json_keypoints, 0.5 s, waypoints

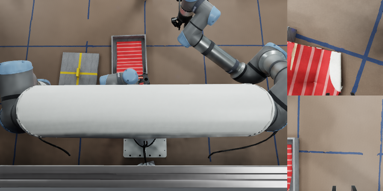R 568 -214 302, -1 0 -100, 3 -100 0, 27. L 249 70 97, 0 0 -100, -95 -30 0, 36. Camera -155 -6 1602, 25 1 -97, -1 -100 -1
{"right": {"points": [568.6, -214.6, 422.0, 567.2, -190.5, 302.1, 568.6, -237.7, 301.9]}, "left": {"points": [249.2, 69.8, 216.8, 222.4, 61.4, 96.9, 275.6, 77.9, 96.8]}}

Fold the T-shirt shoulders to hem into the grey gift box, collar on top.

{"right": {"points": [568.5, -214.5, 422.0, 567.1, -190.7, 302.1, 568.5, -237.4, 301.9]}, "left": {"points": [251.4, 67.5, 144.1, 224.5, 59.1, 24.2, 277.8, 75.7, 24.0]}}
